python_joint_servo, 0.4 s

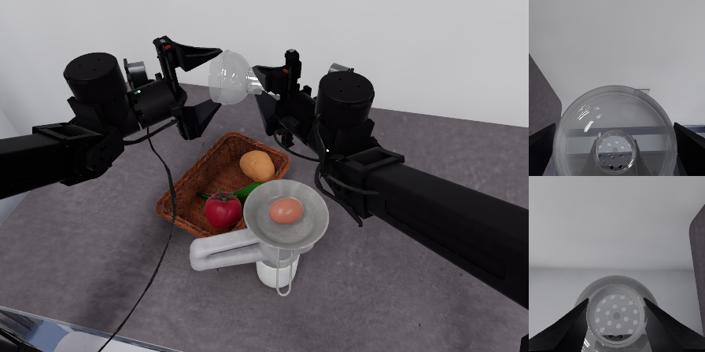R joints 35 98 71 29 -13 89, 433 30 330, 69 72 2, 2 0 -100, 40. L joints -14 85 58 32 28 -90, 434 97 330, 73 -69 2, -3 0 100, 84. Camera -24 -58 631, 65 11 -75, 17 -99 0
right.servo_j([0.605, 1.704, 1.241, 0.511, -0.227, 1.556])
right.gripper.move(0.040)
left.servo_j([-0.245, 1.482, 1.007, 0.551, 0.494, -1.565])
left.gripper.move(0.084)

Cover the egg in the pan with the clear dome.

right.servo_j([0.605, 1.705, 1.241, 0.513, -0.227, 1.556])
right.gripper.move(0.000)
left.gripper.move(0.088)
